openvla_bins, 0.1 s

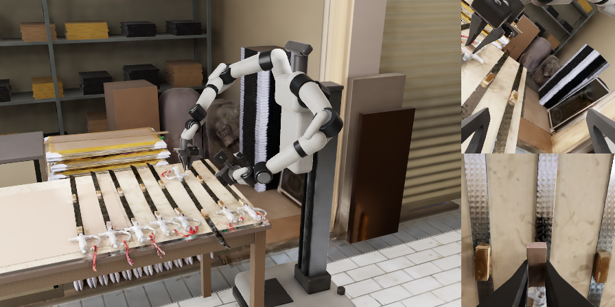R -191 67 1988, -1 99 14, -91 5 -40, 15. L -13 42 1825, -34 -32 88, 72 -69 2, 89. Camera 819, 0 -94 -34

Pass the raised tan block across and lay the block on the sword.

125 130 130 138 133 128 0 128 128 128 128 128 128 255
